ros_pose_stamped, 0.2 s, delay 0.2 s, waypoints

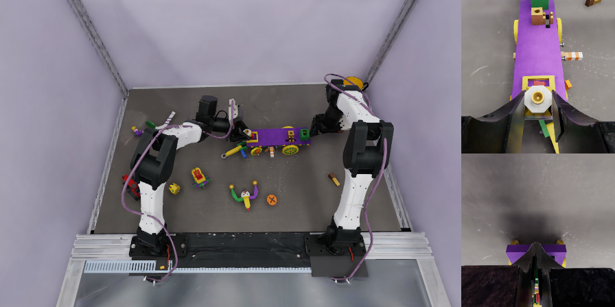R 415 -286 70, 2 3 -100, -100 -2 -2, 0. L 408 -20 101, 1 -97 -26, -100 -1 0, 30. Camera -162 12 954, 49 4 -87, 0 -100 -4
right_pose: {position: {x: 0.4149, y: -0.2859, z: 0.0696}, orientation: {x: -0.714, y: 0.700, z: 0.006, w: 0.017}}
right_gripper: {position: 0.0000}
left_pose: {position: {x: 0.4075, y: -0.0205, z: 0.1008}, orientation: {x: 0.563, y: -0.558, z: 0.434, w: 0.428}}
left_gripper: {position: 0.0299}

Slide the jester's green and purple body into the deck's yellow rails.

right_pose: {position: {x: 0.4149, y: -0.2859, z: 0.0696}, orientation: {x: -0.714, y: 0.700, z: 0.003, w: 0.017}}
left_pose: {position: {x: 0.4094, y: -0.0253, z: 0.1000}, orientation: {x: 0.572, y: -0.555, z: 0.434, w: 0.420}}
left_gripper: {position: 0.0003}
